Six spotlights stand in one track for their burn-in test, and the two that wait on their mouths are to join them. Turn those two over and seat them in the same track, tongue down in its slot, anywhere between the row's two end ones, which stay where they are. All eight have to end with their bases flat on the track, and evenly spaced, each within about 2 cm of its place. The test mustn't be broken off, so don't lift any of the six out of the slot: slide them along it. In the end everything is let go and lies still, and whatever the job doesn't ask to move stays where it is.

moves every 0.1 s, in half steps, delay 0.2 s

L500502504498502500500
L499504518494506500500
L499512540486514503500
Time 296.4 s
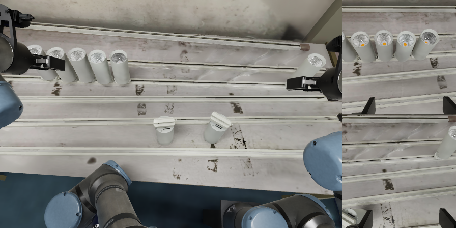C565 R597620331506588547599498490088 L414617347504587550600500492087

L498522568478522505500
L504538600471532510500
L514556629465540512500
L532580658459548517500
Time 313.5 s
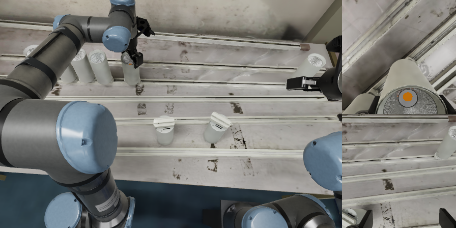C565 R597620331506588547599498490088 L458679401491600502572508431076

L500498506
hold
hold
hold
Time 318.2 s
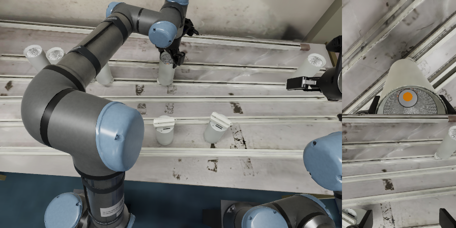C565 R597620331506588547599498490088 L500678401491600500572506431076

L538500498
L538500498
L540502497
L542502497
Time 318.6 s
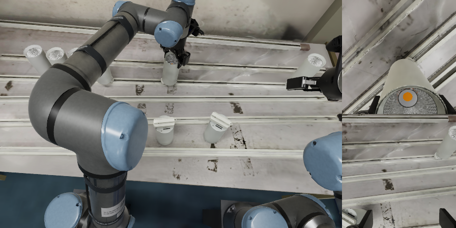C565 R597620331506588547599498490088 L506678400491600500572506431076

L546502497
L538500498
L538500498
L540500497
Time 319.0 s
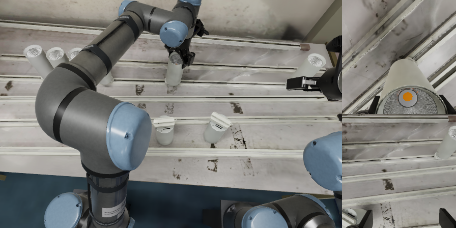C565 R597620331506588547599498490088 L511678400491600500572506431076

L542500499
L546502499
L538502498
L536502498
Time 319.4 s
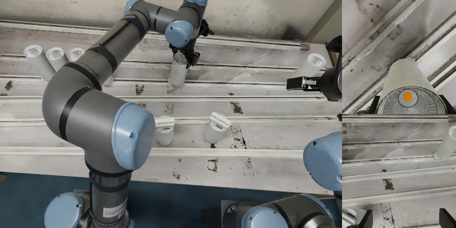C565 R597620331506588547599498490088 L516678400491600500572506431076

L534500498
L534500498
L532500498
L532500498
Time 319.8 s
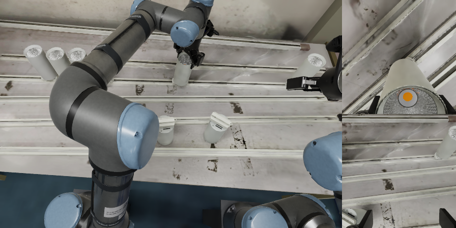C565 R597620331506588547599498490088 L520678400491600500572506431076

L528502498
L524502498
L522502499
L520502499
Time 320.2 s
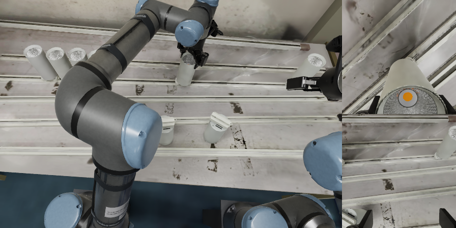C565 R597620331506588547599498490088 L524678400491600500572506431076

L518500499
L518500499
L516500499
L514500499
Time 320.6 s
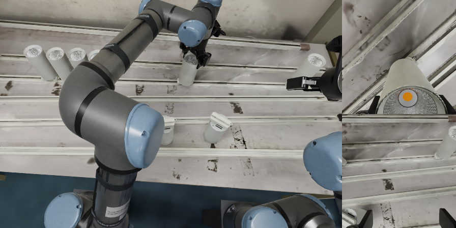C565 R597620331506588547599498490088 L526678400491600500572506431076

L514502499
L512502499
L510502499
L510502499
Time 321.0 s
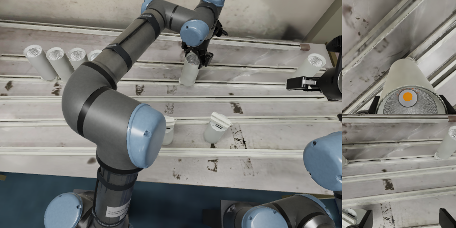C565 R597620331506588547599498490088 L528678400491600500572506431076

L508500499
L508500499
L508500499
L508500499
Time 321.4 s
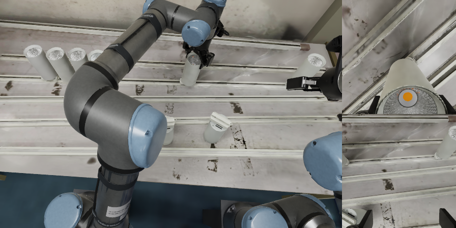C565 R597620331506588547599498490088 L529678400491600500572506431076

L508502499
L508502499
L508502499
L508502499
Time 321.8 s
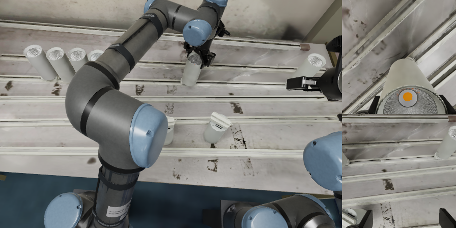C565 R597620331506588547599498490088 L530678400491600500572506431076

L508500499
L506500498
hold
hold
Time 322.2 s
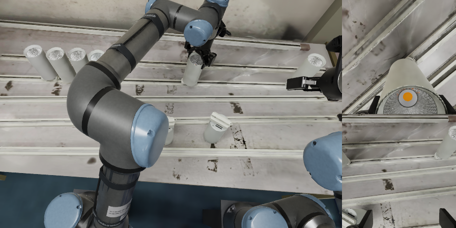C565 R597620331506588547599498490088 L531678400491600500572506431076

hold
hold
L500502500500500500514
L500504500500500500511
L500504500500500500511
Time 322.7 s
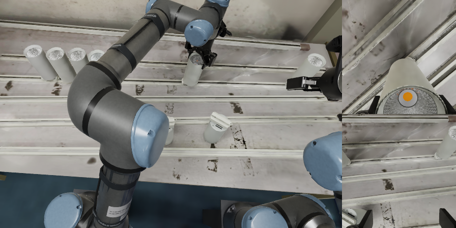C565 R597620331506588547599498490088 L531678399491600500572506431076

L500504500500500500511
L500482500500500500511
L502462500
L506426500
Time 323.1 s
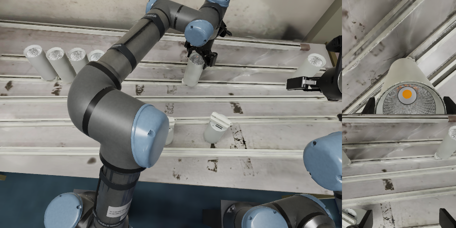C565 R597620331506588547599498490088 L531678399491600500572506431087

L508396501
L510384499
L510382499
L508402499
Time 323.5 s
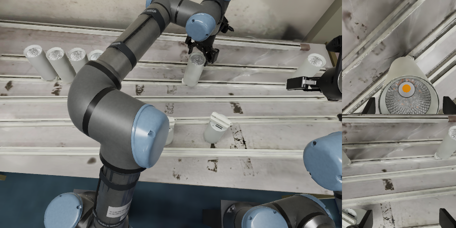C565 R597620331506588547599498490088 L532671400491600500572506431087

L506422500
L504448500
L502468500
L500484500
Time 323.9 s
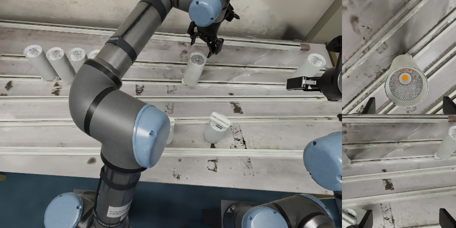C565 R597620331506588547599498490088 L533659400491600500572506431087

L500492500
hold
hold
hold
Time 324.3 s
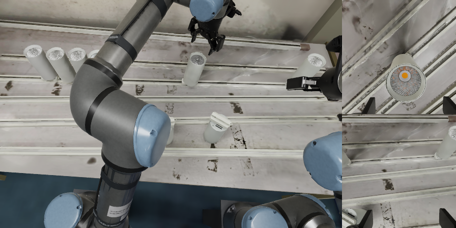C565 R597620331506588547599498490088 L533655399491600500572506431087

hold
hold
hold
hold
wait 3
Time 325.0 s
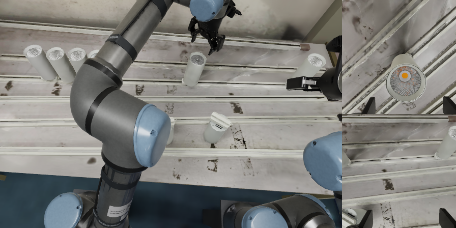C565 R597620331506588547599498490088 L533656400491600500572506431087

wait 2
L482498507500494500500
L434498528502476500500
L359498555504450498500
L272498577508418497500
L298498565508428497500
L238502565510406497500
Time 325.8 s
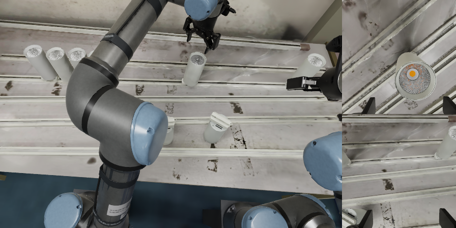C565 R597620331506588547599498490088 L523656404491600500580507440087

L298502543508430499500
L238508537508408499500
L297506523506428500500
L236512511508406499500
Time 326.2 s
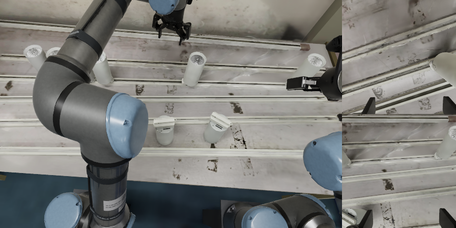C565 R597620331506588547599498490088 L495657411492600500595508471087

L296510503506428500500
L246516484508408499500
L221522464510396499500
L273518465508414499500
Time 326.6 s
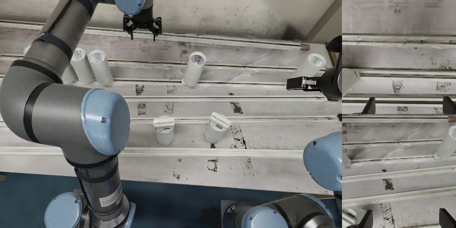C565 R597620331506588547599498490088 L471658413492600500600508502087

L270522449510410499500
L298522443508418499500
L334518447508432499500
L383514459504452500500
